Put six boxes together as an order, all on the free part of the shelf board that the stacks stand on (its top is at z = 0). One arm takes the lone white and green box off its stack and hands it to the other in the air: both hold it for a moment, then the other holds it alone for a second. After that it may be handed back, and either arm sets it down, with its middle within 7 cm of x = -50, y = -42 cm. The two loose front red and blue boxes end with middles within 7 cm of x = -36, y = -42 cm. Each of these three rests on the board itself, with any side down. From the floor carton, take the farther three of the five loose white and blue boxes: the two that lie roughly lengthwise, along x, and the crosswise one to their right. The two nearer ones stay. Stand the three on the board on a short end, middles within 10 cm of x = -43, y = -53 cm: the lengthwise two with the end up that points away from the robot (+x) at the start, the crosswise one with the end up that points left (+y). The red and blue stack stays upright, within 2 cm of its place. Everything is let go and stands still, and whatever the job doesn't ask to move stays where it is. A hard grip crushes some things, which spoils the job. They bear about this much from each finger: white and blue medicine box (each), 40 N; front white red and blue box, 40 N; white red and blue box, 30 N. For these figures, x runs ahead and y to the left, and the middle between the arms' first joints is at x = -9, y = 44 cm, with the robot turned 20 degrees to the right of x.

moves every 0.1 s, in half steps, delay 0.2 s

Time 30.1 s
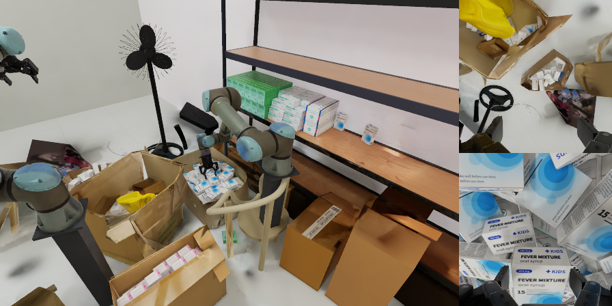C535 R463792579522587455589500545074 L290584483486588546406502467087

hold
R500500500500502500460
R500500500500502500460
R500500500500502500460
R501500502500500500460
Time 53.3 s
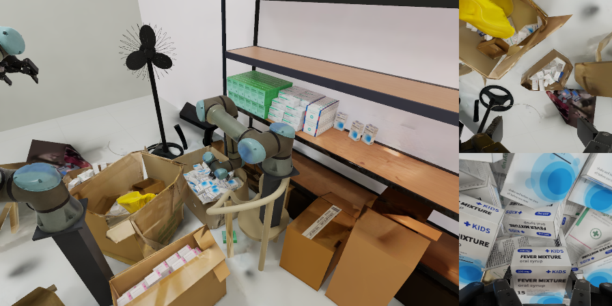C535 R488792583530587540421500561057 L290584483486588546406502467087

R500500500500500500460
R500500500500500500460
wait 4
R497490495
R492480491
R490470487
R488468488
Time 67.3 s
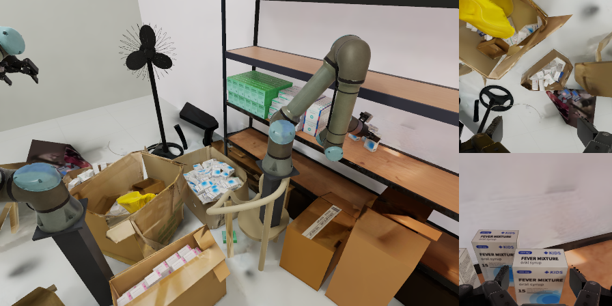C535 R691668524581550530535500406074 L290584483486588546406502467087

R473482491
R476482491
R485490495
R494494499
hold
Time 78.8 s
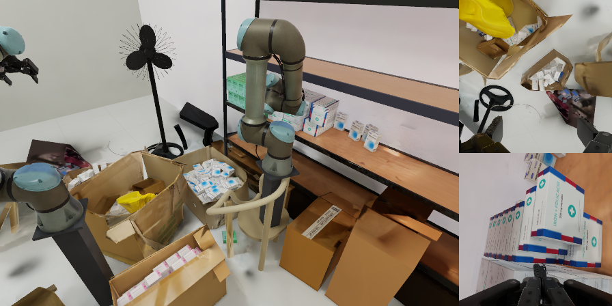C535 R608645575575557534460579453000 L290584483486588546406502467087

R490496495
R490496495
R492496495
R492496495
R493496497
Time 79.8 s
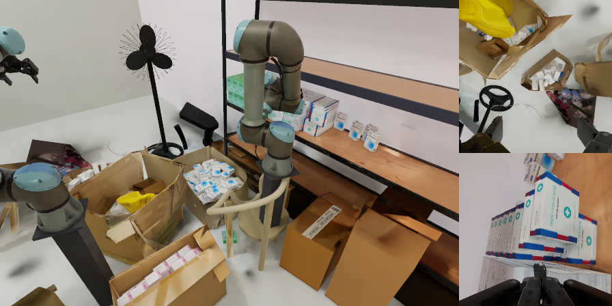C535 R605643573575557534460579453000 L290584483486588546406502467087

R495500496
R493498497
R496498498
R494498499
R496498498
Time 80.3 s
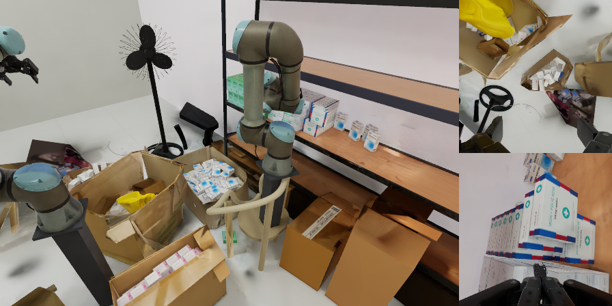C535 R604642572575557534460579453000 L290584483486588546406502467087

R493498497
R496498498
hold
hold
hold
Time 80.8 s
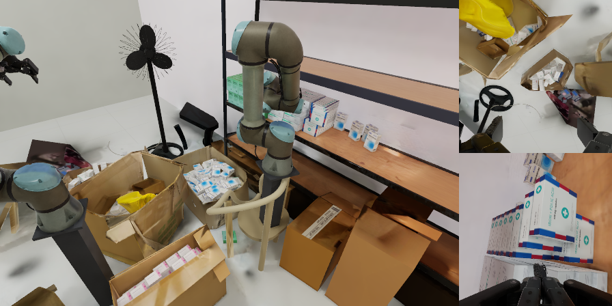C535 R603642572575557534460579453000 L290584483486588546406502467087

R503510493499502503500
R512532478495510510500
R525566456490518522500
R531596429485528533500
R528618405482538544500
R515628387481546549500
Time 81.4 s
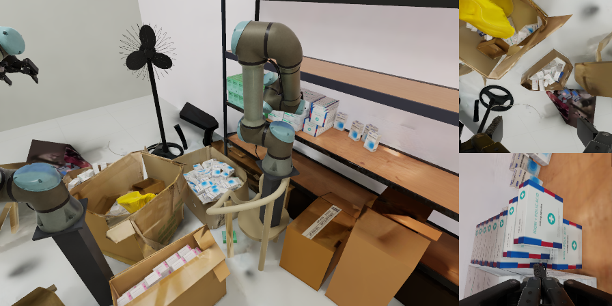C535 R605649567572565526450573453000 L290584483486588546406502467087

R497628377484550554500
R476622378486552553500
R460606386489552551500
R453586405491548546500
R455562427494540536500
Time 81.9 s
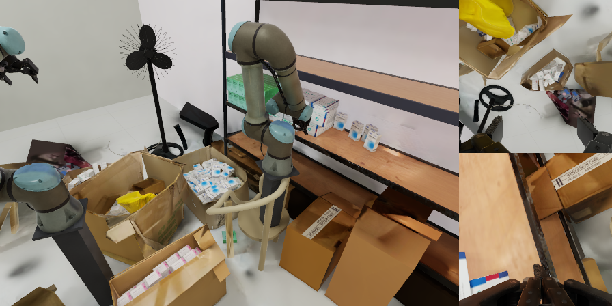C535 R606677542544590494413540471000 L290584483486588546406502467087

R468536456498526523500
R484516482498512508500
R495504496
hold
hold
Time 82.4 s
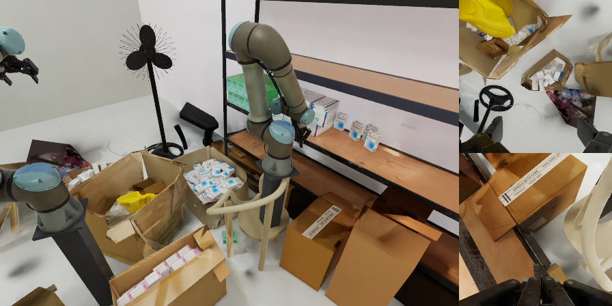C535 R598688529522596483402520491000 L290584483486588546406502467087

hold
R502502499502504503500
R501512494501514513500
R499524487500532526500
R494536483501550539500
R488538481501568551500
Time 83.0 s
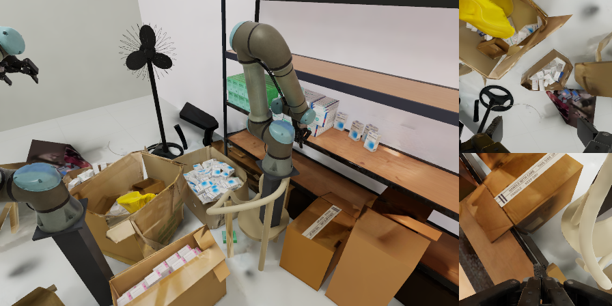C535 R598689529516597483401516496000 L290584483486588546406502467087

R485534483505580561500
R486522490504592568500
R491506496506602571500
R501488506504608575500
R516472511507608576500
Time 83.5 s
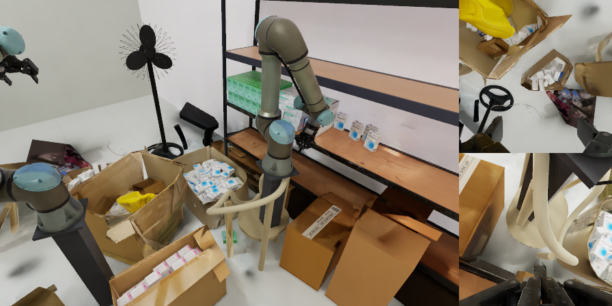C535 R596696526465593491418474551000 L290584483486588546406502467087

R534458514507604576500
R550450512508598570500
R560448505507586564500
R560452498508572554500
R553462495507554542500
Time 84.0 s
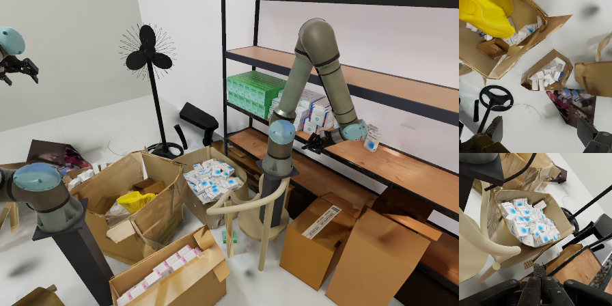C535 R602688528431559541503445584000 L290584483486588546406502467087

R535476495505534527500
R517490497503514512500
R503498498
hold
hold
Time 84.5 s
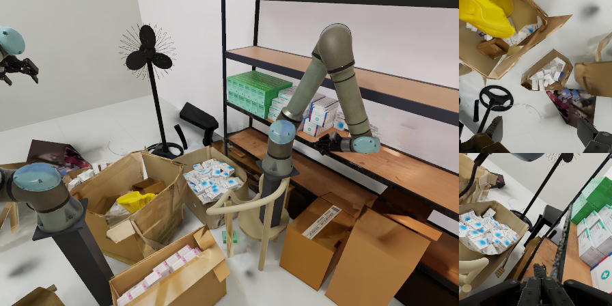C535 R611682527436540565542448574000 L290584483486588546406502467087

hold
R503492505499504506500
R520470518498512520500
R543442535498524539500
R564416547497532556500
R579402552494536567500
R589396553492536571500
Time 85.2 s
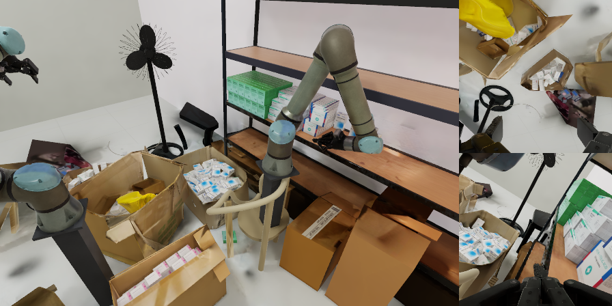C535 R616675531437531571556456570000 L290584483486588546406502467087

R591404548493532568500
R577420537494524558500
R552448524496516540500
R523476511498506520500
R505494504499502506500
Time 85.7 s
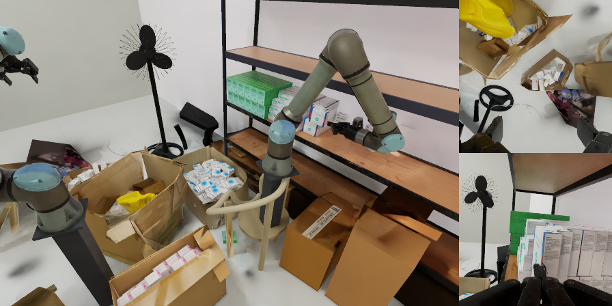C535 R634655541447506584584495554000 L290584483486588546406502467087

hold
hold
hold
hold
R491500508500500500540
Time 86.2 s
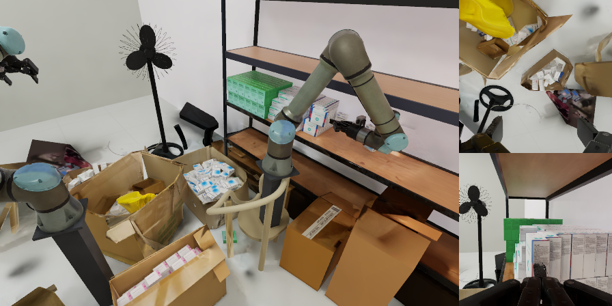C535 R636653542448503585585500552000 L290584483486588546406502467087

R483500518500500500540
R477500524500500500540
R477498524500500500540
R485498514500500500534
R494500506500500500522
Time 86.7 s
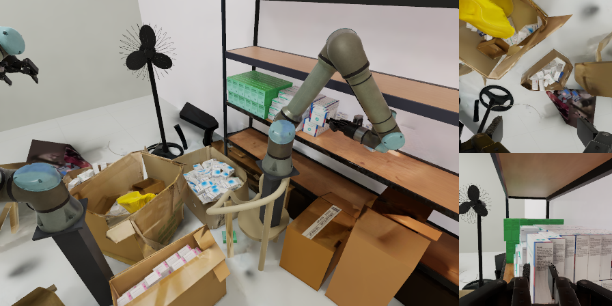C535 R633653545448503585585500552030 L290584483486588546406502467087

R495502510500500500510
R489502521
R485500526
R490500518
R491500512
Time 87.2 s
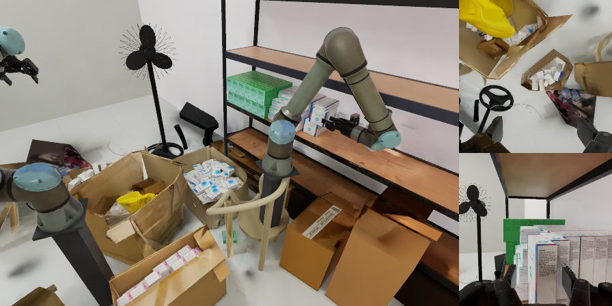C535 R631653548448503585585500552058 L290584483486588546406502467087

R494502509
R494500509
R497500507
R497500507
hold
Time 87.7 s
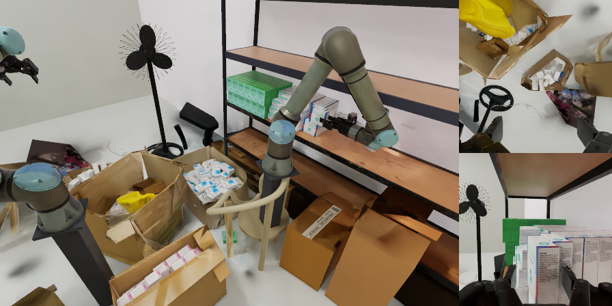C535 R629653550448503585585500552058 L290584483486588546406502467087

hold
R500500500500500500460
R500500500500500500460
R500500500500500500460
R500500500500500500460
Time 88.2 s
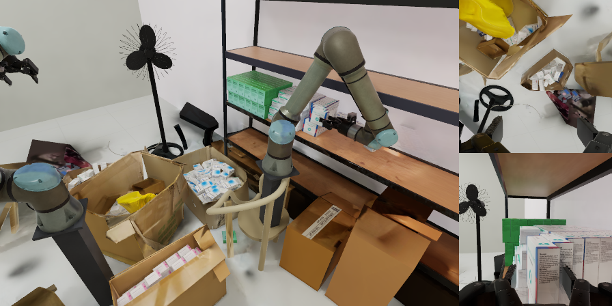C535 R629653551448503585585500552051 L290584483486588546406502467087

R500500500500500500471
R500500500500500500479
R500500500500500500479
R500500500500500500479
hold
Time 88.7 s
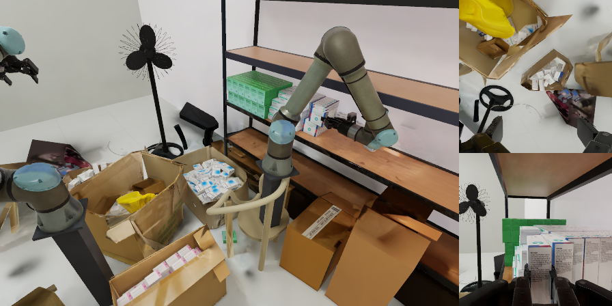C535 R629653551448503585585500552021 L290584483486588546406502467087

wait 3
R496494493
R493490485
R500490477
R509496473
R517498471
R518500472
R516500476
R513500480
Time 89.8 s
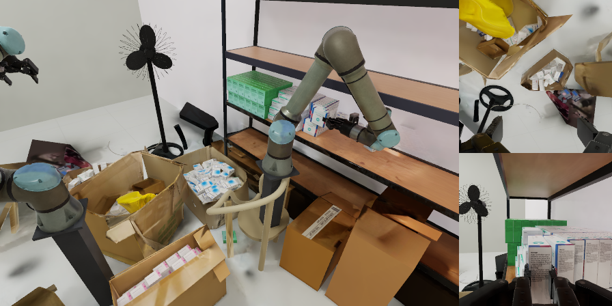C535 R630652546448503585585500552021 L290584483486588546406502467087

R512498481
R512498481
R510500482
R511500484
R509500485
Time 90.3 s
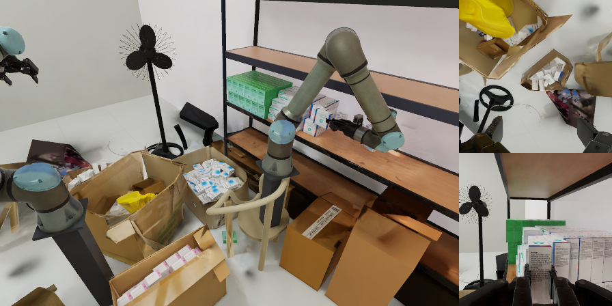C535 R633651542448504585585500552021 L290584483486588546406502467087

R509500488
R507500489
R507500489
R511494484
R512488478
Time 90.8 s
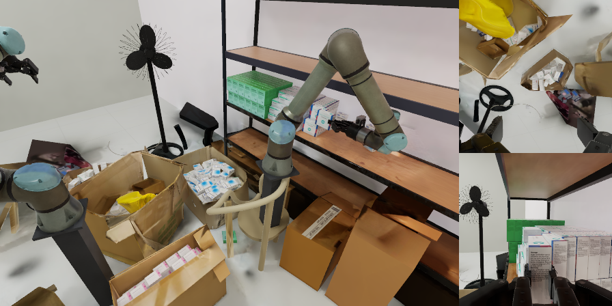C535 R634651539448504585585500552021 L290584483486588546406502467087

R514484477
R508490486
R506494494
R502498499
hold
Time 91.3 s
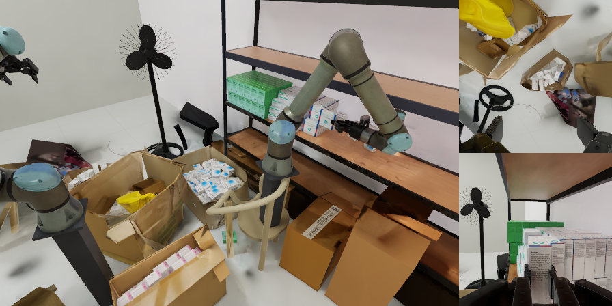C535 R637649535448503585585500552021 L290584483486588546406502467087

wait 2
R534522491500506500490
R606578474503522501490
R667634455503536501490
R654634456504534502490
R581578476501518502490
R522524494
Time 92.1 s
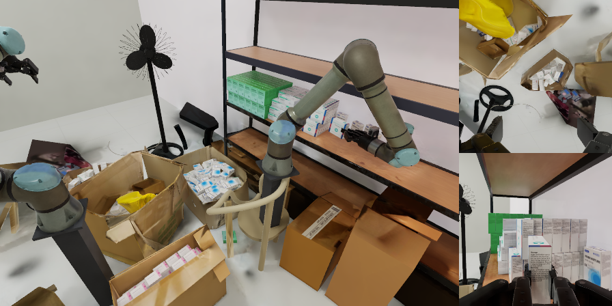C535 R656664530460502592592500540021 L290584483486588546406502467087

hold
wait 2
R500504500
R500508500
R500510500
R500510500
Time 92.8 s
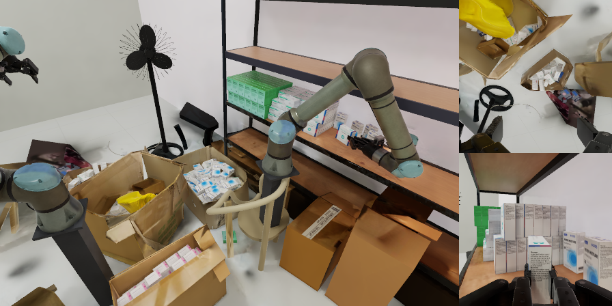C535 R662670528465502594594500535021 L290584483486588546406502467087

R500508500
R500508500
R500508500
R500508500
R500508500
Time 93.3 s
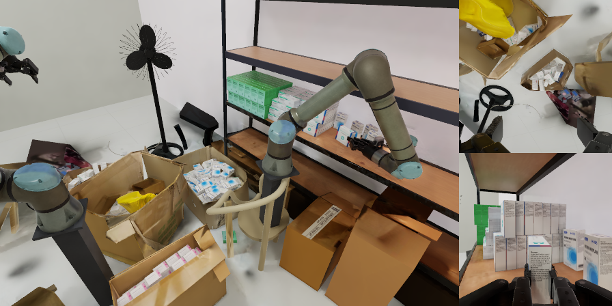C535 R662672528465502594594500535021 L290584483486588546406502467087

R500508500
R500508500
R500508500
R500508500
R500508500
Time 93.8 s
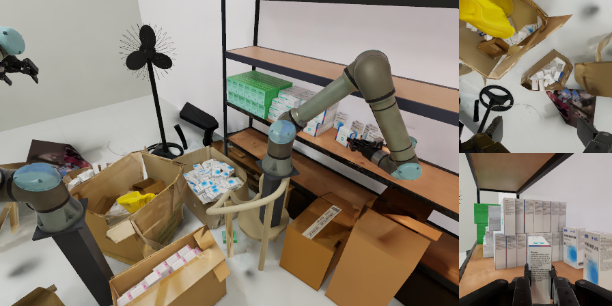C535 R662673528465502594594500535021 L290584483486588546406502467087

R500508500
R500506500
hold
hold
hold
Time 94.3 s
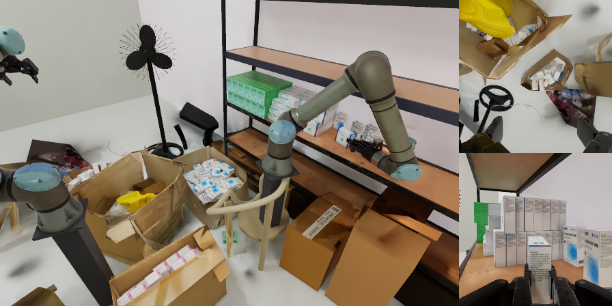C535 R662674528465502594594500535021 L290584483486588546406502467087

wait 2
R500500500500500500527
R500500500500500500527
R500500500500500500527
R500500500500500500520
R500500500500500500508
hold
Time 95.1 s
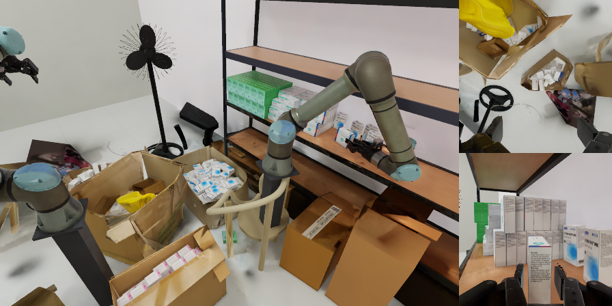C535 R662674528465502594594500535044 L290584483486588546406502467087

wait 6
R498488504
R497476507
R496466509
R496466509
R496466509
R496466509
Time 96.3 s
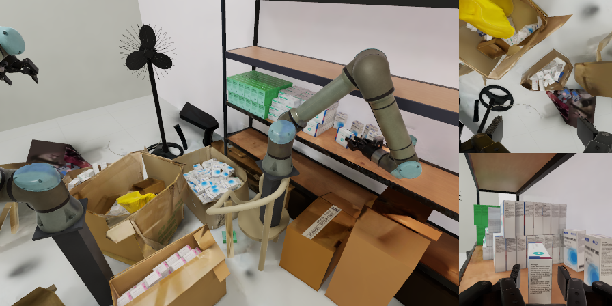C535 R662671529465502594594500535048 L290584483486588546406502467087

R496470509
R495472508
R496470509
R496466509
R496464509
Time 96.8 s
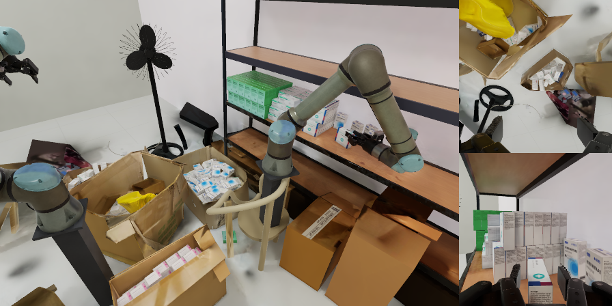C535 R661664531465502594594500535048 L290584483486588546406502467087

R496466509
R495466510
R496472509
R496482505
R499494503
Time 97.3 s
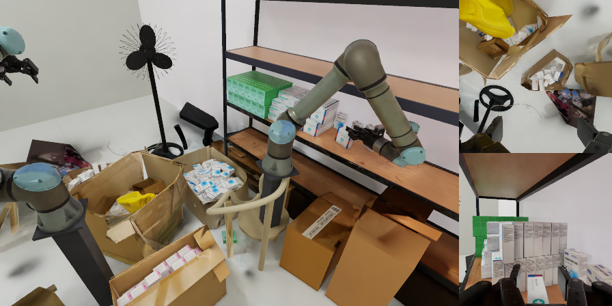C535 R660657533465502594594500535048 L290584483486588546406502467087

hold
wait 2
R456492539500490500500
R369482604500470500500
R326480626500462500500
R381486581499474498500
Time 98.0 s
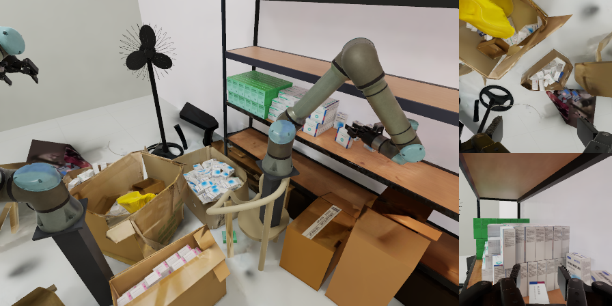C535 R656655537462501592592500538048 L290584483486588546406502467087

R462496521499492498500
hold
hold
hold
R495500510500500500506
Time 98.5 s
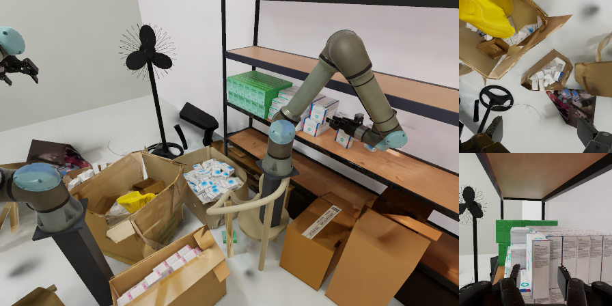C535 R637653550449502586586500551048 L290584483486588546406502467087

R488500519500500500506
R482500528500500500506
R480500529
R480500529
R482500525
R488500519
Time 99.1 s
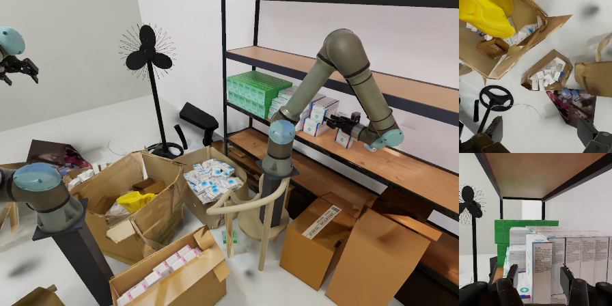C535 R635653554449502586586500551054 L290584483486588546406502467087

R491500515
R493500511
R494500509
R496500505
R496500505
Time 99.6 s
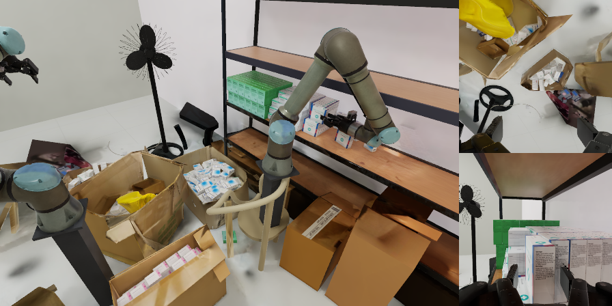C535 R632653558449502586586500551054 L290584483486588546406502467087

R497498502
R498498504
R498500501500500500470
R498500501501500502470
R498500501501500502470
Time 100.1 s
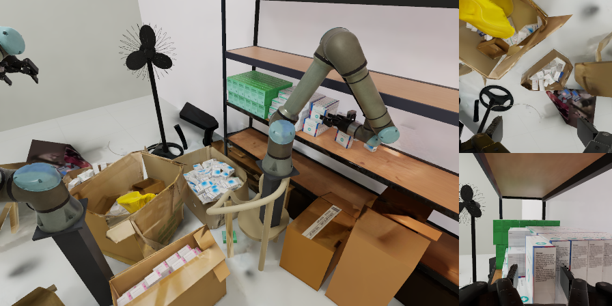C535 R632653559449502586586500551054 L290584483486588546406502467087

R498500501500500500485
hold
hold
hold
hold
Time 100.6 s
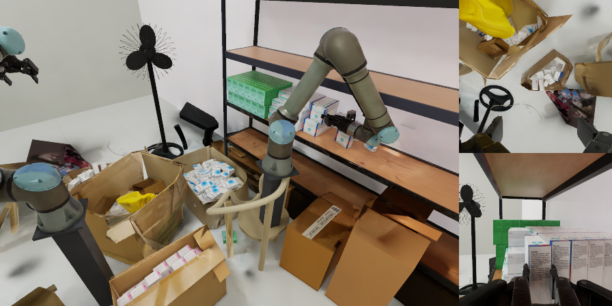C535 R632653559449502586586500551024 L290584483486588546406502467087

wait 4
R492500491
R482500483
R477500474
R479500478
R489500486
R497500495
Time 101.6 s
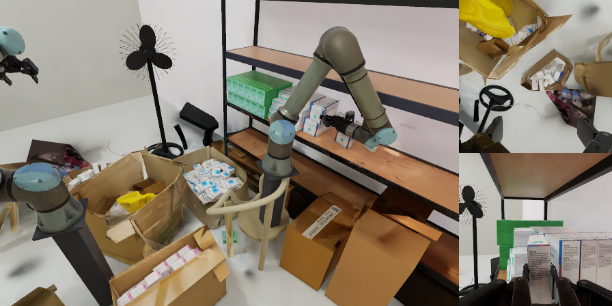C535 R629653556449502586586500551024 L290584483486588546406502467087

R502500499500502500512
R502500499500502500512
R502500499500500500512
hold
hold
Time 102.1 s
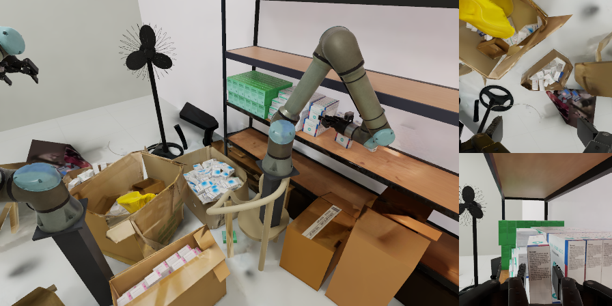C535 R627653555450502586586501550035 L290584483486588546406502467087

hold
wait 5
R495496510503500501500
R488494519
R482492528504500502500
R482492528504500502500
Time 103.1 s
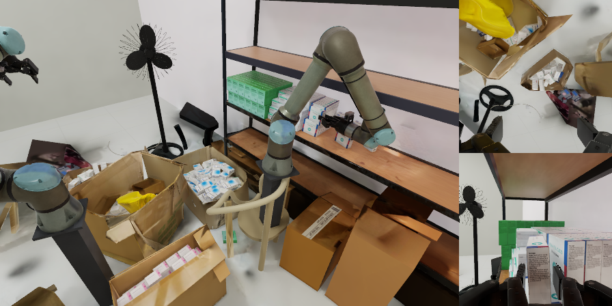C535 R627653556449501586586500551036 L290584483486588546406502467087

R483492529504500502500
R483492529506500501500
R485494526
R491494515
R496498505
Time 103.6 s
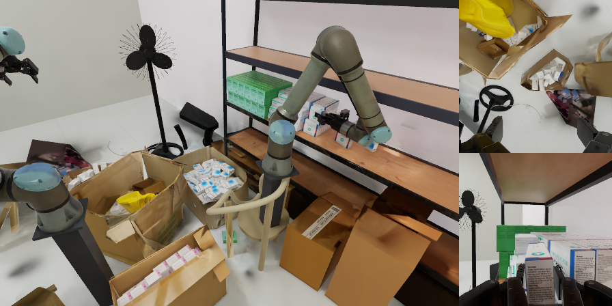C535 R624651562449497586586500551036 L290584483486588546406502467087

R498498501501500502488
R500500500501500502488
R500500500500500500488
hold
hold
